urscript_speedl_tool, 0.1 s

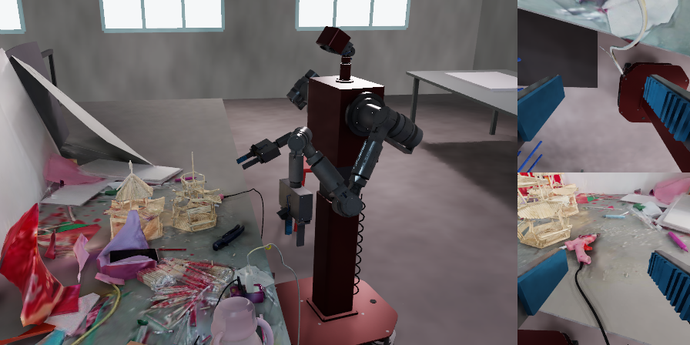R -73 749 2173, -86 40 -31, -33 2 94, 74. L 110 722 1408, 0 100 -1, -36 1 93, 74. Camera 888, 0 34 94, 100 0 0

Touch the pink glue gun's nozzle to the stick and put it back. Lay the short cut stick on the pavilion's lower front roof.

speedl(in_tool([-0.010, -0.002, 0.001, 0.01, -0.02, 0.01]), a=5) # right
rq_move(0) # right
speedl(in_tool([0.033, 0.047, -0.012, -0.12, 0.11, 0.15]), a=5) # left
rq_move(15) # left
